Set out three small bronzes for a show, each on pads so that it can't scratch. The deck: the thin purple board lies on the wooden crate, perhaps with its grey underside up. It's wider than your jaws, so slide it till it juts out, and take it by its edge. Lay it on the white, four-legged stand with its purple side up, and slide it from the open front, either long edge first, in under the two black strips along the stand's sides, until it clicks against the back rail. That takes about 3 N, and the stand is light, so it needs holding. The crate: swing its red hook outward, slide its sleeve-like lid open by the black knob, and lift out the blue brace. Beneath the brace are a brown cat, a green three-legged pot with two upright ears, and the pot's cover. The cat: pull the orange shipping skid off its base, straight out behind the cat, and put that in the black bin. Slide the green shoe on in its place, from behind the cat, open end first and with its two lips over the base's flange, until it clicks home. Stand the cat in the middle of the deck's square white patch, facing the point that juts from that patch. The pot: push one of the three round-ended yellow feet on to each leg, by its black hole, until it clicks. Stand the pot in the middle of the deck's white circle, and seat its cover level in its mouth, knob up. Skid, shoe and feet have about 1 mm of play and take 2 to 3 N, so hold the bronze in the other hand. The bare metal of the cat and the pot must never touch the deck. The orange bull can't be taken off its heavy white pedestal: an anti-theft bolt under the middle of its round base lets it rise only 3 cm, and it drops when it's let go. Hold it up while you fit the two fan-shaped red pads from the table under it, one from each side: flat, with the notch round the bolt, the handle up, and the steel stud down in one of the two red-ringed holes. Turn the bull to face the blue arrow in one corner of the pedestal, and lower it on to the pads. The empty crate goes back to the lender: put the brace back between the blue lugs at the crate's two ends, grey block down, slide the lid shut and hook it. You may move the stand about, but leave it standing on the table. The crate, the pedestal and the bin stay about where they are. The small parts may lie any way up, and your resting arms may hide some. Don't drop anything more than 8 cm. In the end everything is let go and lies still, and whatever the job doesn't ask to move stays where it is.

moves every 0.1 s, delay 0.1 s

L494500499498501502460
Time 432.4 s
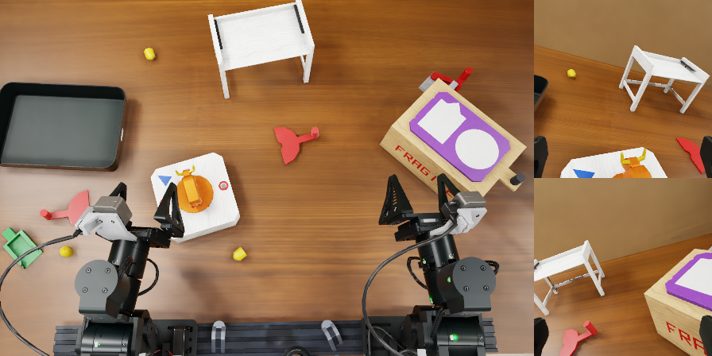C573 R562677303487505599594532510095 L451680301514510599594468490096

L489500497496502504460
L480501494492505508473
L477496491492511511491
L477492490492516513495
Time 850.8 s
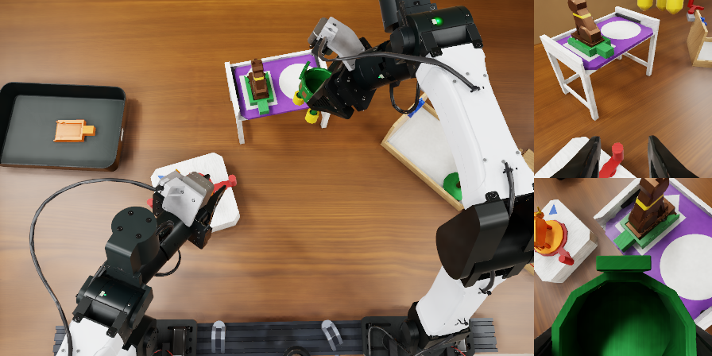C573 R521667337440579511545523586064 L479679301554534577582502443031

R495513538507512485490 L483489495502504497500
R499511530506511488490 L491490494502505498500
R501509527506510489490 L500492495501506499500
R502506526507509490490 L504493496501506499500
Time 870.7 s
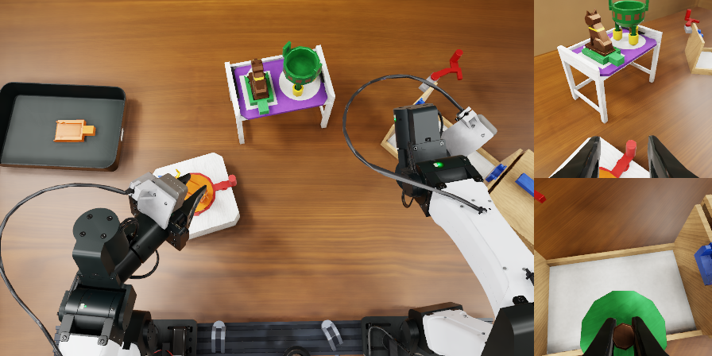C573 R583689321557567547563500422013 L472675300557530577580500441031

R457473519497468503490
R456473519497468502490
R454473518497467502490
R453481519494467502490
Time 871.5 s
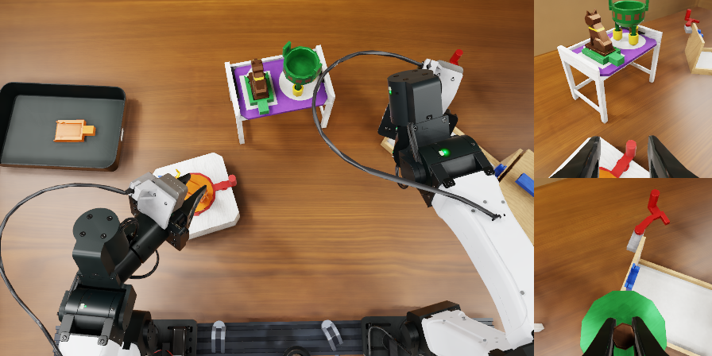C573 R563671333528569567593497464013 L472675300557530577580500441031

R449483519496465503490
R448484518496465503490
R447486517496465503490
R446487516497464503490
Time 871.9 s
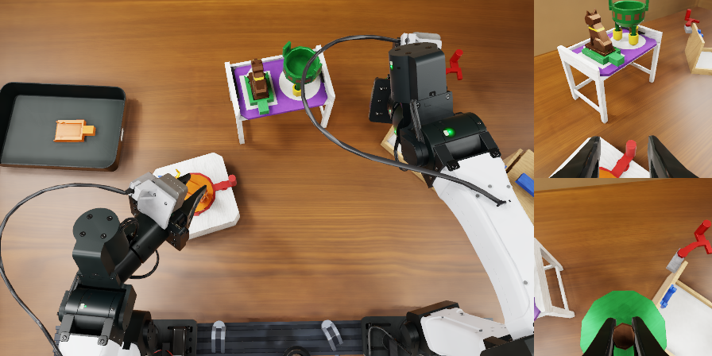C573 R553663339510570570599496489013 L472675300557530577580500441031

R446488515497464503490
R446490514497464503490
R446491514498464503490
R446494513498463504490
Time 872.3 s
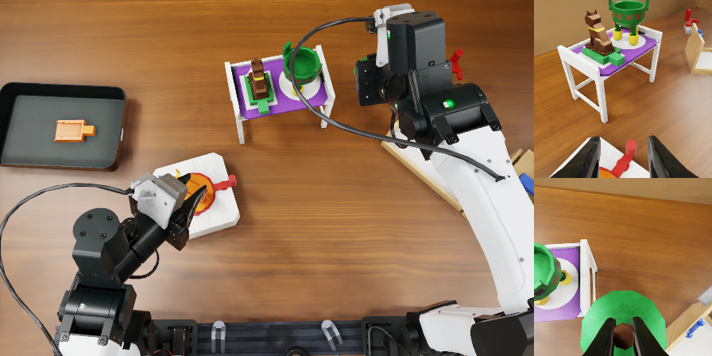C573 R542657345492571570599496516013 L472675300557530577580500441031

R446496513498463504490
R450499513498464504490
R455502515499466504490
R458507512499468505490
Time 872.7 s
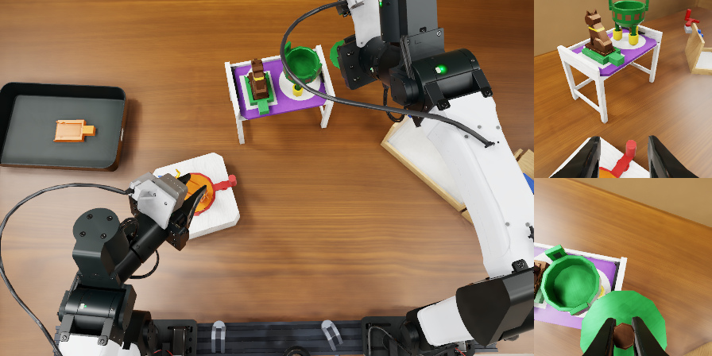C573 R532655351474572564591496542013 L472675300557530577580500441031

R461511507499471505490
R465512503498474505490
R470510502498478505490
R472507501500480506490
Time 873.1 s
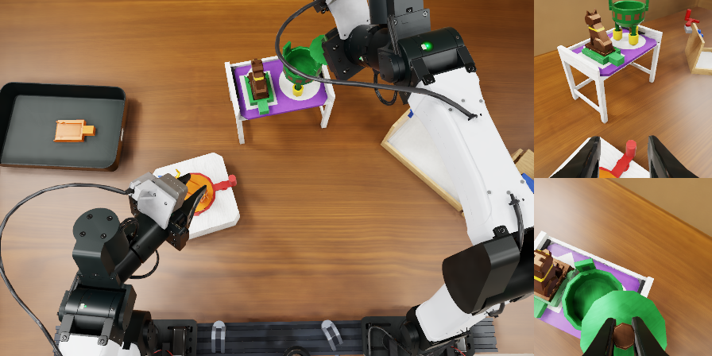C573 R524658355462573557580496559013 L472675300557530577580500441031

R474506499500482506490
R475505499501483506490
R475504500502483506490
R475504501502483507490
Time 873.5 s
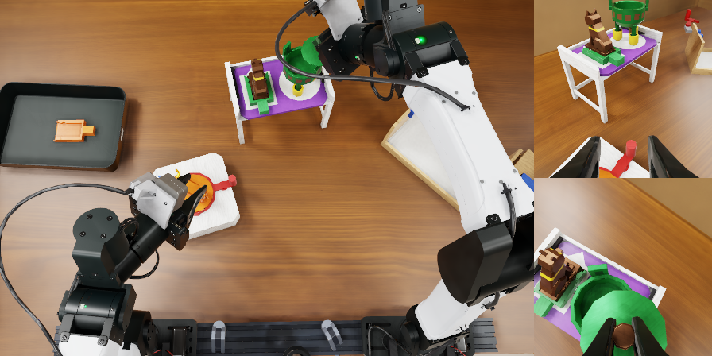C573 R521659355456573553574496567013 L472675300557530577580500441031

R475504500502484507490
R477503500501486507490
R481502499500488506490
R483502498499490506490
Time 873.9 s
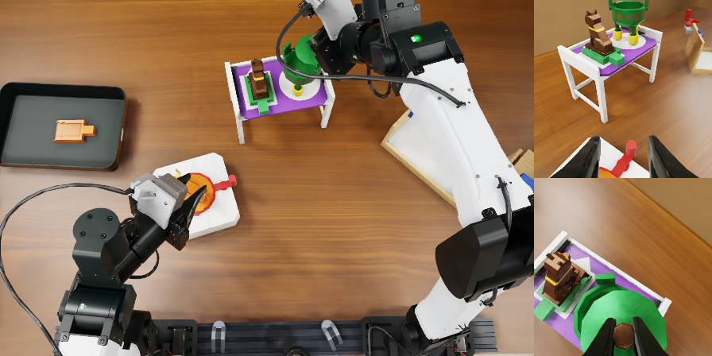C573 R519660356452571551569495572013 L472675300557530577580500441031

R484501498499491506490
R485502498499491506490
R485502498499491506490
R486502497499492505490
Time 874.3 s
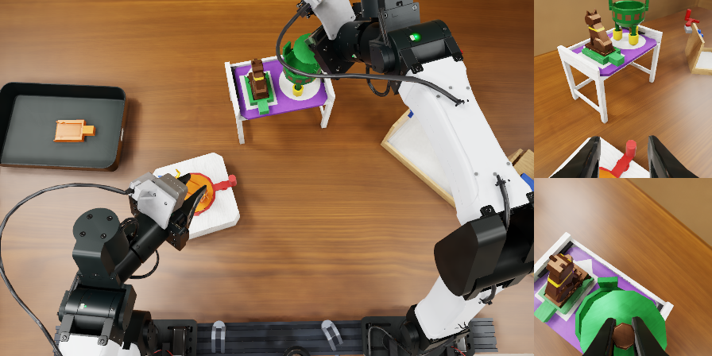C573 R518660356451571550568495574013 L472675300557530577580500441031

R489499497500494505490
R492496498500496504490
R495498498500498503490
R498499498
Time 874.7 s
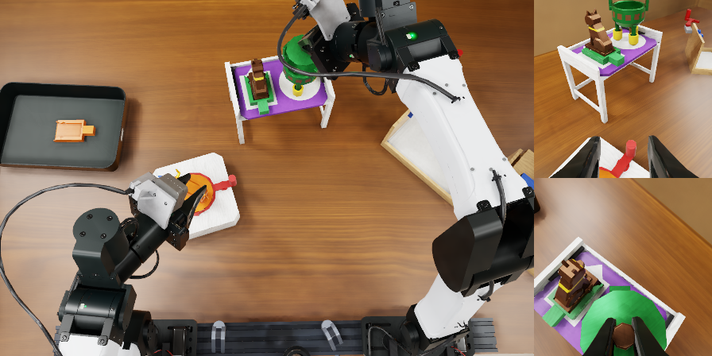C573 R515661356445569547564498577013 L472675300557530577580500441031

hold
R501502499
R501502499
R501502499
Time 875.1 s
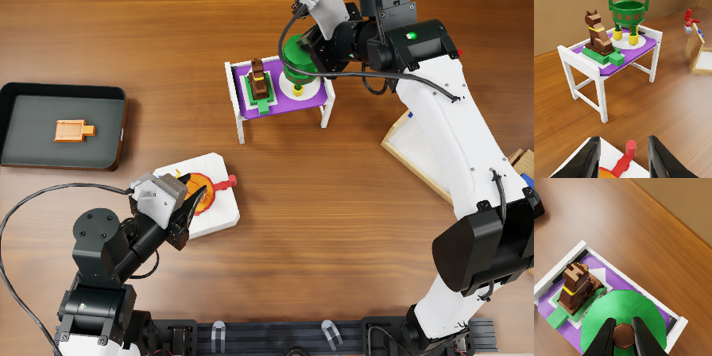C573 R514660356444568547563498578013 L472675300557530577580500441031

R501502499
R502502499
R502502499
R501502499
R501502499
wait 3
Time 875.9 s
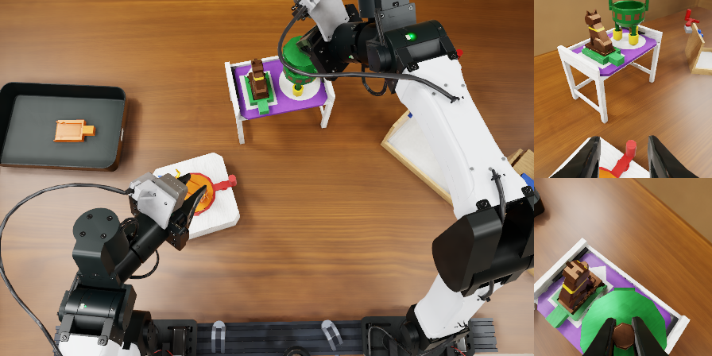C573 R514661355444569546563499578013 L472675300557530577580500441031

R501498500
R501498500
R502504497499500499490
R503509494498500499490
R503511494
R502509495
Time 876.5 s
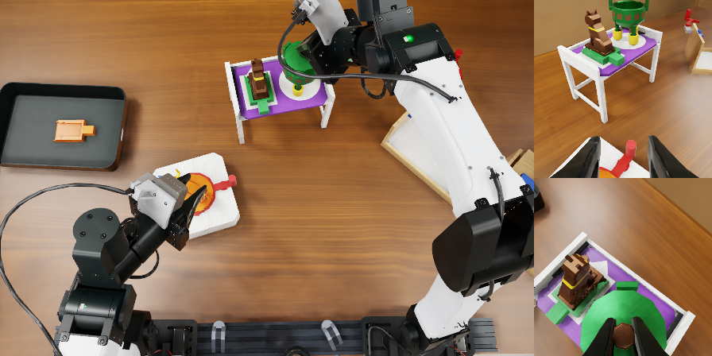C573 R515664355445570544563501578013 L472675300557530577580500441031

R501504497
R501503497
R501504497
R501504497
